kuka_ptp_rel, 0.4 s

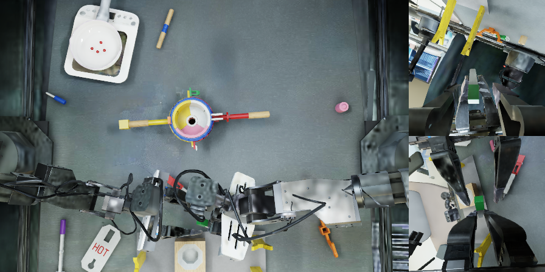R joints 9 3 18 21 36 16, -133 -13 147, -30 49 -82, 87 -21 -45, 10. L joints -16 3 49 -4 -41 -19, -122 16 148, -24 -95 -22, 92 -15 -37, 38. Camera 0 7 849, 7 0 -100, 0 -100 0

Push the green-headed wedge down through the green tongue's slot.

R: GRIP(0.0)
L: PTP_REL {A1 -0.06, A2 0.02, A3 0.06, A4 -0.09, A5 -0.08, A6 0.07}
L: GRIP(38.6)
